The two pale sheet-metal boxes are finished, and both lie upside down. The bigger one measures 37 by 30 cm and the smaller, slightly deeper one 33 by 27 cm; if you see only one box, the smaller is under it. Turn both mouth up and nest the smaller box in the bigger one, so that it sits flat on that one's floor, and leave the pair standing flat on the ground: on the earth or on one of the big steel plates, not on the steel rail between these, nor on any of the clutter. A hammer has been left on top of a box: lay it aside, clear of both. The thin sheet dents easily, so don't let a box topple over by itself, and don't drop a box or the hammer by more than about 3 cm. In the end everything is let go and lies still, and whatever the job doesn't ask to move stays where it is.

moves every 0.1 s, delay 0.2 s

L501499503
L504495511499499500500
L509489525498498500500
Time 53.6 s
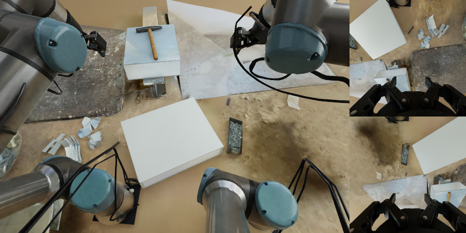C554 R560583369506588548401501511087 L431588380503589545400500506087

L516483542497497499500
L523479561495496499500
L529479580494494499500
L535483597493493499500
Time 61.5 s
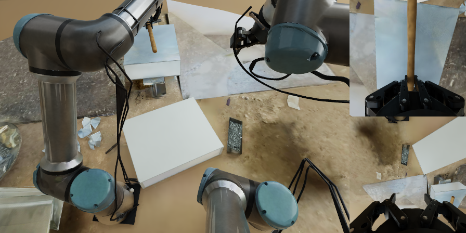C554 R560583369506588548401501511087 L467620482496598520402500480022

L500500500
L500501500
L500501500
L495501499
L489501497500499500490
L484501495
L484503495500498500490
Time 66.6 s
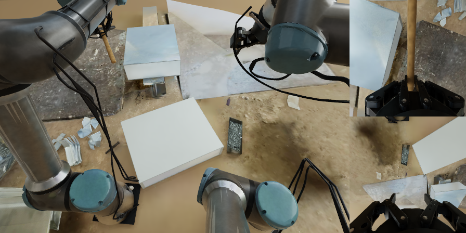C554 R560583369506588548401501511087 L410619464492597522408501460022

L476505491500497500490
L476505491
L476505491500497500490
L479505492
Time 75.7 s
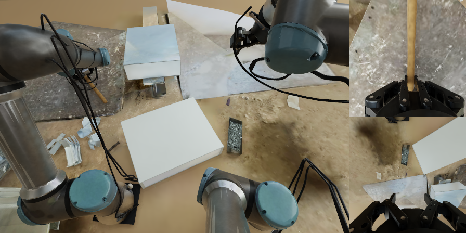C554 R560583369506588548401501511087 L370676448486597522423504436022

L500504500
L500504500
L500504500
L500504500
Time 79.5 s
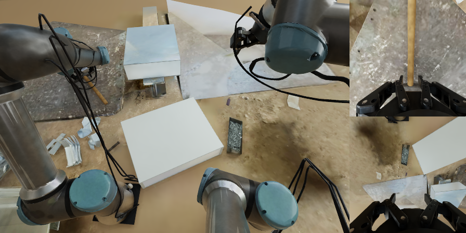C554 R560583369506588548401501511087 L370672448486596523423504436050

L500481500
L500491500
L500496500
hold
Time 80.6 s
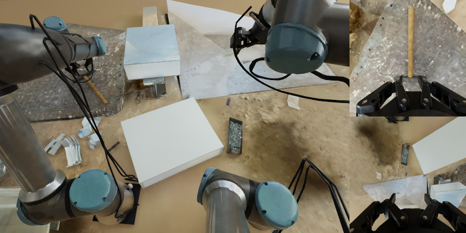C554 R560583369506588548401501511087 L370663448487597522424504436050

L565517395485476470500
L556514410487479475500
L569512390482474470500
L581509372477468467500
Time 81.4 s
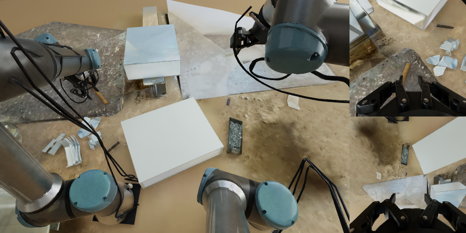C554 R560583369506588548401501511087 L396667405522597501454512412050

L581494378470465471500
L567495400475471476500
L573492393470468475500
L572490396468467475500
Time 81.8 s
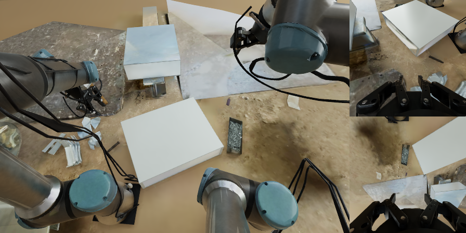C554 R560583369506588548401501511087 L413667379544589491479500402050

L571489399467467476500
L564489411469470478500
L549491432475477483500
L532494455483485489500
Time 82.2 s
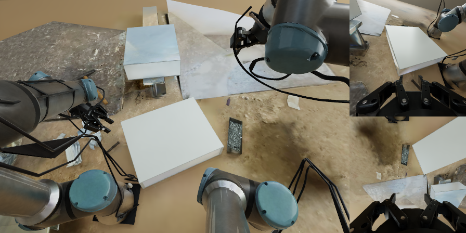C554 R560583369506588548401501511087 L429665354564575484503477403050

L519497474490491494500
L510499486494495497500
L505500493497498499500
L502500496
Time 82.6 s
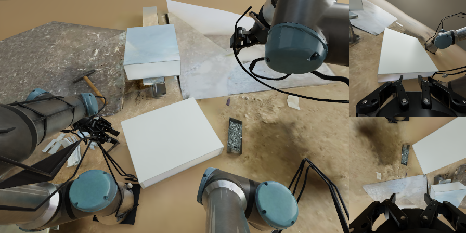C554 R560583369506588548401501511087 L438663341574565483514460409050

L501500498
hold
hold
hold
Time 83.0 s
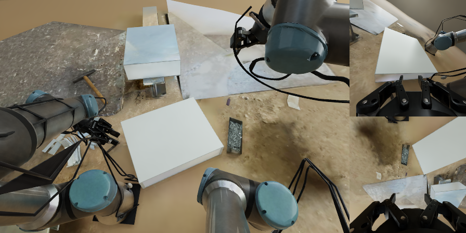C554 R560583369506588548401501511087 L439662340575564483515459410050

R500503502499501501500
R499511506495503504500
R497523513490506509500
R495539521483510514500
R491554528476514518500
R488570532469519522500
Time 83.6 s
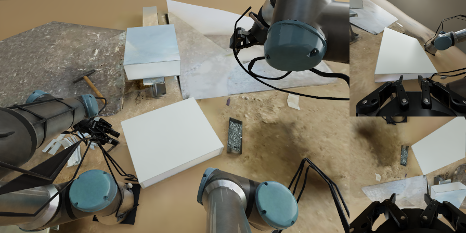C554 R559585370505589545401499513087 L439662340575564483515459410050

R484583533462524523500
R479595532456528523500
R475603528451531522500
R472608522447533519500
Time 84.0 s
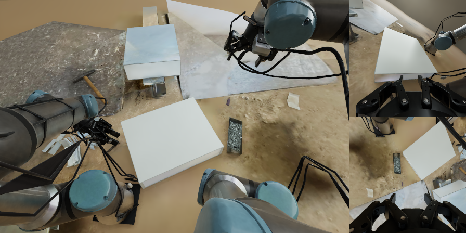C554 R557601378493597523405487529087 L439662340575564483515458410050

R469609515444534515500
R467607508442534510500
R467603502442532506500
R467595497445529502500
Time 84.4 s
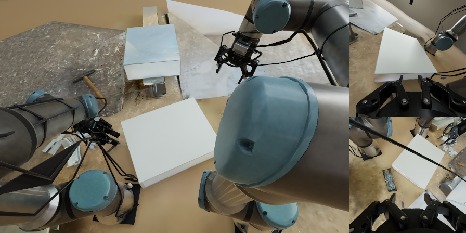C554 R551626384477596485419490558087 L439663340575564483515458410050

R469586493449525499500
R473574491455521497500
R477559490462516496500
R483543492472512497500
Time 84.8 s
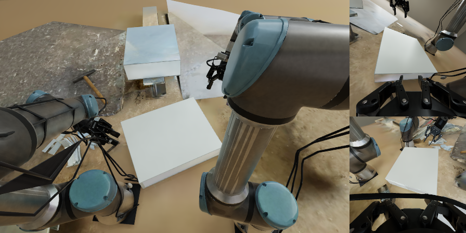C554 R543650384464579451436518575087 L439663340575564483515458410050

R489527494482507498500
R494516497490504499500
R497508499495502499500
R498504500
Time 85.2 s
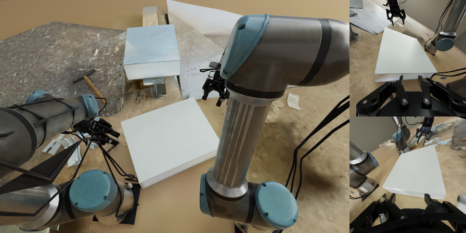C554 R539661382460566436445539574087 L439663340575564483515458410050

R499502500
hold
hold
hold
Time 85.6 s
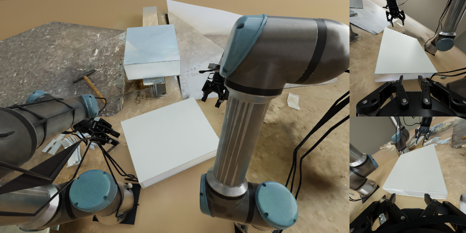C554 R538663381459564435446541574087 L439663340575564483515458410050

R499506500500500500460 L501506500500500499460
R498512500500500500460 L502512501500500499460
R497518499500500500460 L503518501500500500460
R496522498 L503522501
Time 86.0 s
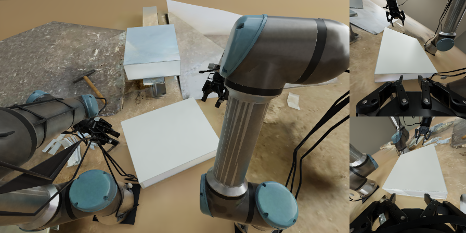C554 R538663381459564435447541574087 L439663340575564483515458410050

R497519498499500500460 L503519501500500500460
R496520498499500500460 L503520501500500500473
R497520498499500500460 L503520501500500500487
R496521498500500500460 L503521501500500500490
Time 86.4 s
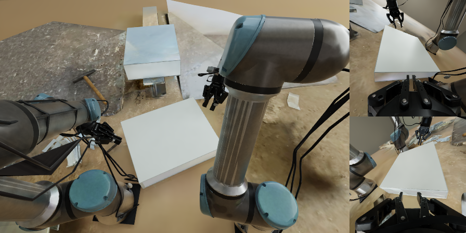C554 R538667381459564435447541574047 L440667341575564483515459410011

R497521498500501500463 L503520501
R497520498500501500477 L503519501
R497518498500501500490 L503518501
R497516498500500500493 L503516500
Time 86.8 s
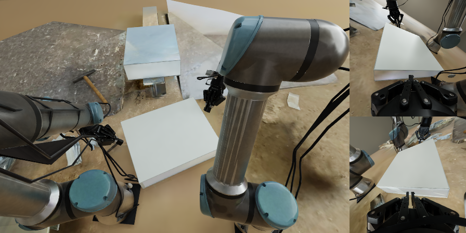C554 R537672381459564434447542574008 L441672341575564483515459410000

R497515498 L502515500
R497513498 L502514500
R498512498 L502512500
R498511498 L502511500
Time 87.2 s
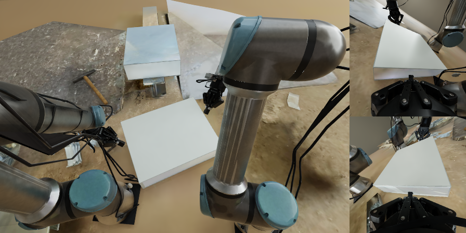C554 R536676381459564435447542574000 L441676341575564483515459410000

R498510499 L502510500
R498509499 L502509500
R499507499 L501507500
R499507499 L501506500
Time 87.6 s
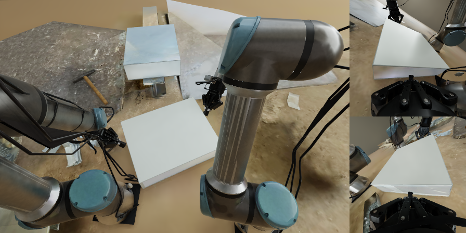C554 R536679380459564435447542574000 L442679341575564483515459410000

R499506499 L501506500
R499506499 L501506500
R499506499 L501506500
R499505499 L501505500
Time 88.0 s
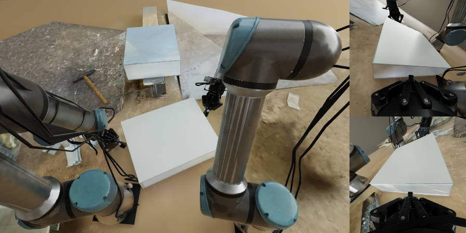C554 R536680380459564435447542574000 L442680341575564483515459410000

R499505499 L501505500
R499505499 L501504500
R499505499 L501504500
R499505499 L501504500
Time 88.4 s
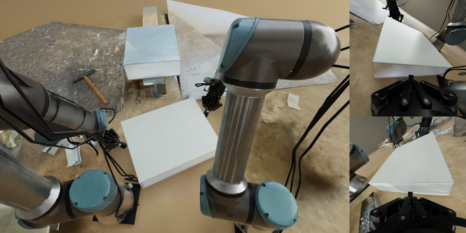C554 R535682380459564435447542574000 L442681342575564483515459410000

R499505499 L501505500
R499504499 L501505500
R499504499 L501505500
R499504499 L501505500
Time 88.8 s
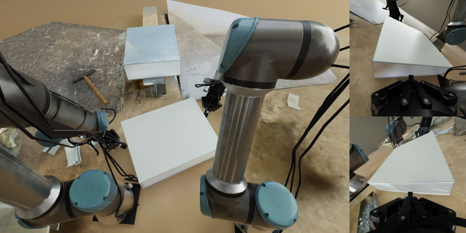C554 R535683380459564435447542574000 L442682342575564483515459410000

R499505499 L501504500
R499504499 L501503499
R499503499 L501502499
R499502499
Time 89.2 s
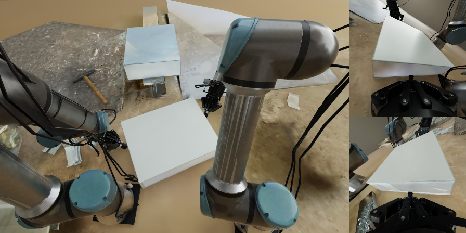C554 R535683380459564435447542574000 L442683342575564483515459410000

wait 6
R500499500 L500500501
R499499499 L501500501
R498499499 L502500501
R498499499 L502500502
R497499499 L502500501
R497499499 L502500501
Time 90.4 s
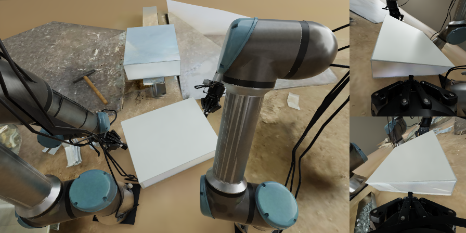C554 R535684380459564434447542574000 L443684342575564483515459410000

R497499499 L503500501
R497499500 L503500501
R497499500 L503500502
R498499500 L503500502
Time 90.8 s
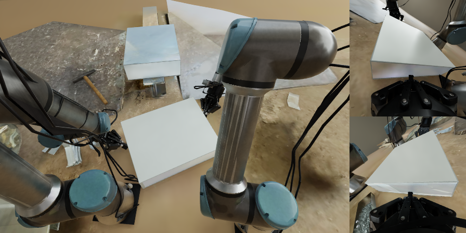C554 R534684379459563434447542573000 L443684342575564483515459410000

R498498500 L503500502
R498498499 L503500502
R497498499 L503500501
R500500500 L500500500
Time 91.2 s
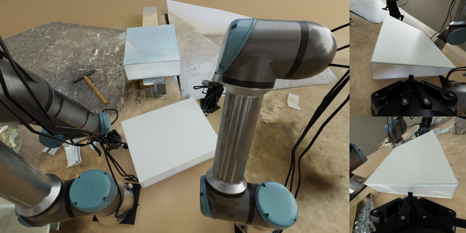C554 R533684379459563434447542574000 L444684342575564483515459410000

hold
R501500500
R502500501 L498499499
R502499501 L498499500
R502499501 L498499500
R502499501
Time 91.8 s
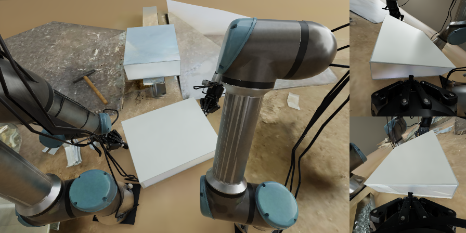C554 R533684379459564435447542574000 L444684342575564483515458410000

R502499502
R502499502
R502500502
R501500501 L500500501
